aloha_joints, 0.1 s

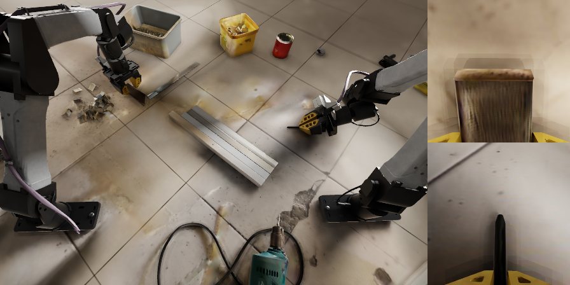R joints -14 117 53 -47 -58 -112, 269 -319 13, 1 87 -49, 100 -3 -3, 6. L joints -14 139 118 -71 1 -63, 446 292 22, -5 0 -100, 76 -65 -4, 34. Camera -82 -1 552, 48 -2 -88, -3 -100 1
[-0.237, 2.428, 2.052, -1.244, 0.016, -1.091, 0.36, -0.239, 2.043, 0.921, -0.817, -1.006, -1.954, 0.06]

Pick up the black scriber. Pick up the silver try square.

[-0.261, 2.365, 2.105, -1.327, 0.010, -1.118, 0.00, -0.204, 1.858, 0.858, -0.784, -0.991, -1.797, 0.00]
